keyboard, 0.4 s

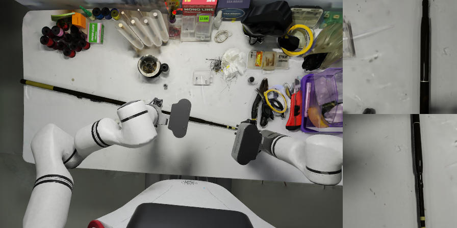R 160 764 -101, -28 96 5, 20 0 98, 19. L -105 773 -42, 0 100 0, -20 0 -98, 33. Camera 857, -8 99 -6, 100 8 0

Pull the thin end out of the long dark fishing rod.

R> d3 f10 s1 i1 j2 x1 L> f9 x1
